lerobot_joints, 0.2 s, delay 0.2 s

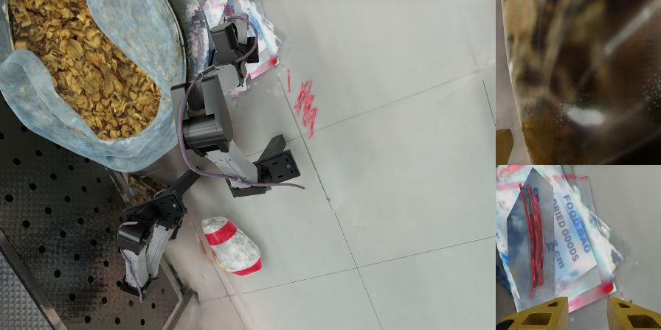R joints -10 135 50 12 4 9, 358 -263 214, 30 -12 -95, -34 -94 1, 24. L joints 142 196 48 74 29 83, -74 349 27, 12 53 -84, 83 -52 -21, 93. Camera 256 -500 1303, -22 33 -92, -40 -89 -23
{"right_j1.pos": -10.1, "right_j2.pos": 134.8, "right_j3.pos": 50.5, "right_j4.pos": 12.5, "right_j5.pos": 4.0, "right_j6.pos": 9.1, "right_grip.pos": 25, "left_j1.pos": 141.6, "left_j2.pos": 196.3, "left_j3.pos": 48.4, "left_j4.pos": 73.8, "left_j5.pos": 29.4, "left_j6.pos": 82.6, "left_grip.pos": 99}

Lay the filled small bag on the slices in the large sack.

{"right_j1.pos": -10.1, "right_j2.pos": 134.8, "right_j3.pos": 50.5, "right_j4.pos": 12.5, "right_j5.pos": 4.0, "right_j6.pos": 9.1, "right_grip.pos": 25, "left_j1.pos": 131.0, "left_j2.pos": 197.3, "left_j3.pos": 49.0, "left_j4.pos": 78.1, "left_j5.pos": 25.8, "left_j6.pos": 70.1, "left_grip.pos": 100}
